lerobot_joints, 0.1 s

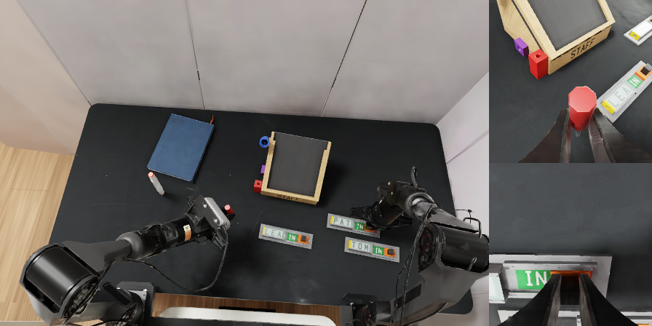R joints -9 104 -46 -2 40 1, 255 -348 25, -9 1 -100, -15 -99 0, 14. L joints -32 88 -18 37 -36 -28, 236 68 130, 46 -70 -54, -77 -62 16, 14. Camera -15 18 1012, 41 2 -91, 5 -100 1
{"right_j1.pos": -8.9, "right_j2.pos": 104.2, "right_j3.pos": -46.1, "right_j4.pos": -2.1, "right_j5.pos": 40.4, "right_j6.pos": 1.4, "right_grip.pos": 14, "left_j1.pos": -32.0, "left_j2.pos": 88.0, "left_j3.pos": -17.9, "left_j4.pos": 37.4, "left_j5.pos": -36.0, "left_j6.pos": -27.7, "left_grip.pos": 14}

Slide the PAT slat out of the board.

{"right_j1.pos": -8.9, "right_j2.pos": 104.2, "right_j3.pos": -46.1, "right_j4.pos": -2.1, "right_j5.pos": 40.4, "right_j6.pos": 1.4, "right_grip.pos": 0, "left_j1.pos": -32.4, "left_j2.pos": 87.2, "left_j3.pos": -18.0, "left_j4.pos": 37.3, "left_j5.pos": -38.6, "left_j6.pos": -27.7, "left_grip.pos": 0}
